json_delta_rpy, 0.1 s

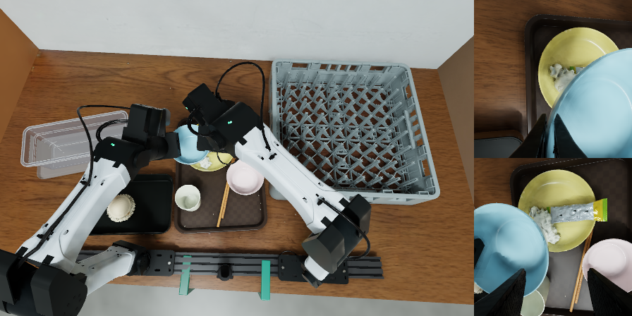R 313 39 221, 32 20 -93, 2 -98 -20, 52. L 321 169 167, 48 -14 -87, 6 -98 19, 6. Camera 35 -22 841, 35 0 -94, 4 -100 1

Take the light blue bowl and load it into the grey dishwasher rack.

{"left": {"rotation": {"roll": 0.0, "pitch": -0.2, "yaw": -0.1}, "grip": 0.00}}
